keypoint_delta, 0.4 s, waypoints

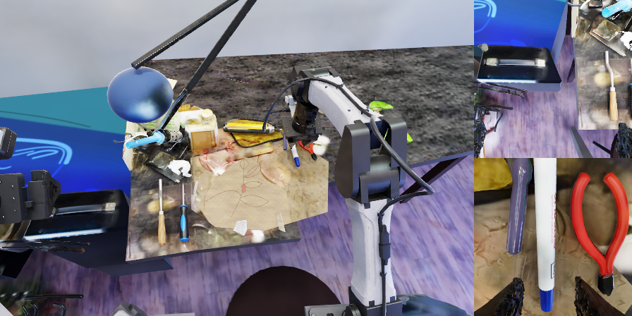R 181 663 477, 3 100 2, 99 -3 11, 37. L -343 397 192, -9 82 57, 99 4 10, 94. Camera 709, 0 84 54, 100 0 0

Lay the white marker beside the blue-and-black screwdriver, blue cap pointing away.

R502504495498498492489501491 L500499502501502497501503497
